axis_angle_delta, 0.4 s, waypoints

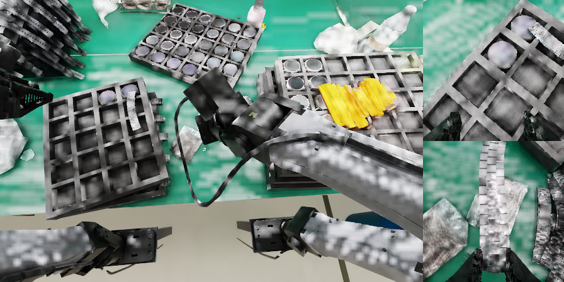R 284 -41 123, 56 10 -82, 26 -96 6, 20. L 334 349 196, 53 -40 -75, -59 -81 1, 47. Camera 51 -2 547, 38 -6 -92, -7 -100 3

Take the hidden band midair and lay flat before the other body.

right position: 0.6 1.3 1.9; rotation: 0.18 -0.18 0.97 24.6; gripper: 1.5
left position: 0.0 0.0 0.0
